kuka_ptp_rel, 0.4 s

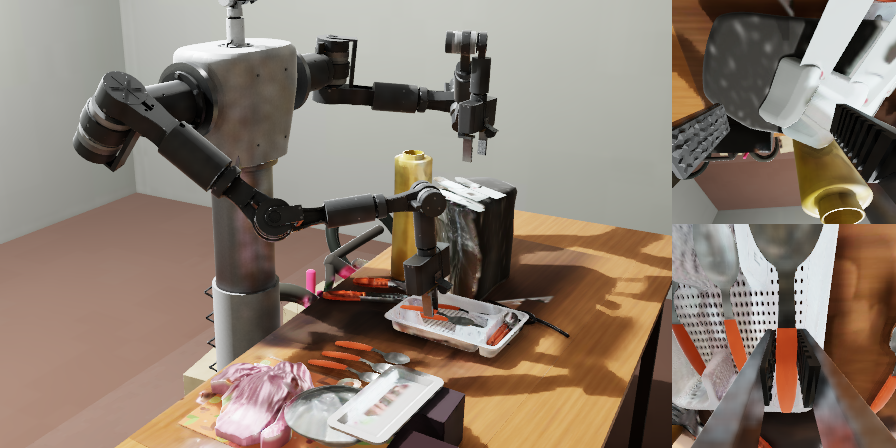R joints -40 106 45 -49 23 90 46, 538 30 73, 10 4 -99, -2 -100 -5, 15. L joints 6 54 129 103 82 137 -67, 459 398 352, -1 -2 -100, -1 -100 2, 80. Camera 1299 -1473 894, -53 78 -34, 83 56 0

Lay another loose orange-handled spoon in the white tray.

R: PTP_REL {A1 -1.14, A2 0.85, A3 0.07, A4 4.21, A5 -1.19, A6 -4.37, A7 -1.02}
R: GRIP(0.0)
